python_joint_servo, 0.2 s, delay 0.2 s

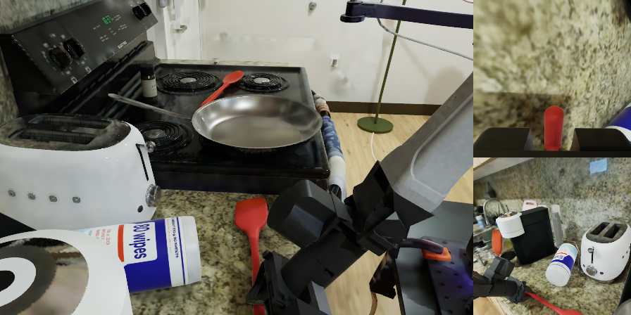R joints 9 88 28 5 -5 -93, 332 24 17, 56 19 -81, 79 17 59, 9. Camera 272 415 491, 19 -84 -50, -98 -22 0
arm.servo_j([0.154, 1.529, 0.491, 0.092, -0.096, -1.622])
arm.gripper.move(0.009)

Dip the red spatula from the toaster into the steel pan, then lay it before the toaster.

arm.servo_j([0.169, 1.578, 0.473, 0.141, -0.071, -1.619])
arm.gripper.move(0.000)
